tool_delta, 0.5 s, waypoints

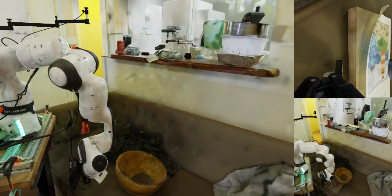R -368 740 901, -47 63 61, -19 -75 63, 60. Camera 780, 0 31 95, 100 0 0

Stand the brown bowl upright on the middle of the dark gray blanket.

R507611401505500497499
